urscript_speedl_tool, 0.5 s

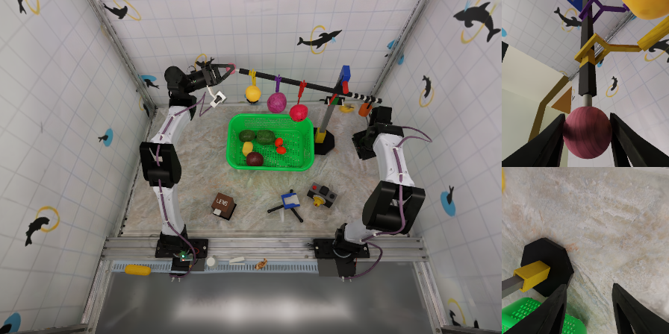R 397 778 521, 11 91 41, 28 36 -89, 37. L -85 519 684, 95 -20 22, -5 63 77, 35. Camera 945, -3 87 50, 100 4 0

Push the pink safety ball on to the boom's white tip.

speedl(in_tool([0.000, 0.000, 0.000, 0.00, 0.00, 0.00]), a=5) # right
rq_move(159) # right
speedl(in_tool([0.011, 0.000, 0.016, 0.00, 0.00, 0.00]), a=5) # left
rq_move(177) # left
